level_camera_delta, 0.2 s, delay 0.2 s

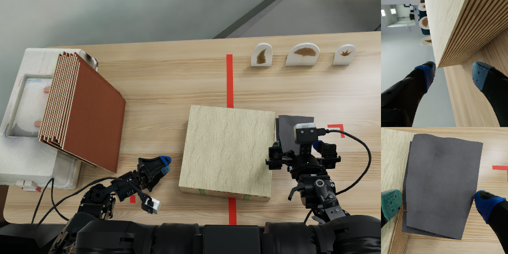R 182 826 280, 1 68 74, 100 -2 1, 82. L -151 851 244, 81 25 52, -22 97 -13, 44. Camera 928, -10 92 38, 99 11 0

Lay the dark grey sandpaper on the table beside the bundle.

R533532486501498499468 L500500500500500500499
